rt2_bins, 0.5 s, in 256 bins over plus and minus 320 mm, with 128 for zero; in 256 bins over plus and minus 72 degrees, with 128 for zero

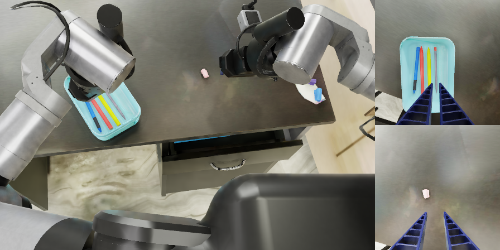R 451 42 373, 38 31 -87, 19 -95 -25, 31. L 396 320 400, 33 8 -94, 56 -82 12, 13. Camera 4 199 1160, 37 -7 -93, -2 -100 6

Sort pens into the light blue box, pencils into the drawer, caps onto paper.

0 128 137 127 120 120 143 177 128 128 128 128 128 128 221
